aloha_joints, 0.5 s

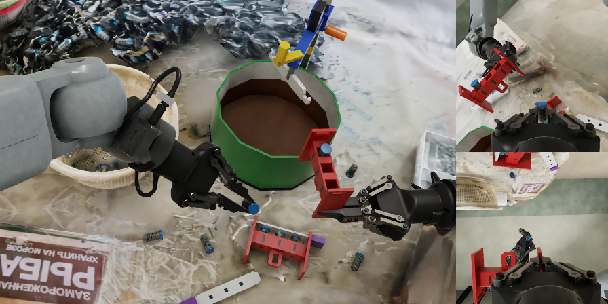R joints 4 17 -69 101 -105 -29 57, 346 -64 202, -4 100 0, -100 -4 0, 5. L joints 131 33 -86 -109 -34 -25 42, 367 36 180, -15 -79 -60, -68 52 -51, 14. Camera 9 197 851, 55 -17 -82, -9 -99 14
[2.295, 0.574, -1.502, -1.898, -0.599, -0.430, 0.731, 0.15, 0.076, 0.288, -1.197, 1.763, -1.838, -0.498, 0.994, 0.05]

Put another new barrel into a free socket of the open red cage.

[2.517, 0.542, -1.682, -1.908, -1.044, -0.301, 0.660, 0.00, 0.076, 0.288, -1.197, 1.763, -1.838, -0.498, 0.994, 0.00]
